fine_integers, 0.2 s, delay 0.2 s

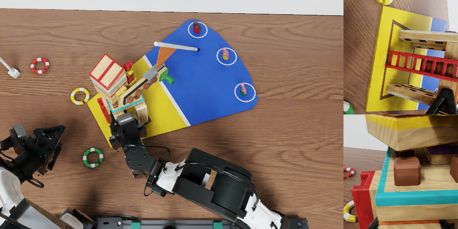R 315 170 115, 90 43 -1, 43 -90 -1, 31. L 239 324 116, 75 -44 -49, 38 -33 87, 77. Camera 15 40 893, 36 -3 -93, 0 -100 3
31509,16997,11525,-19818,-4384,-19677,3108,23858,32437,11621,19209,9851,6697,7743

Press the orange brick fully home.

31375,17435,11334,-19361,-5326,-19141,0,23507,31866,10999,18913,9915,6472,7792
